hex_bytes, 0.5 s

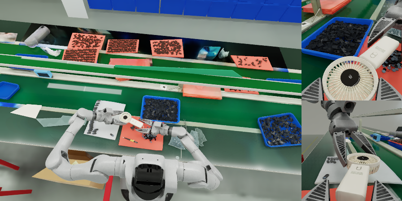R -61 1307 513, -94 23 27, 27 0 96, 76. L -180 1307 570, 77 61 20, 28 -3 -96, 95. Camera 1424, 2 87 49, 100 -3 0

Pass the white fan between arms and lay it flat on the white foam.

80781169A8008008005117F27FC7FD8008008008C1
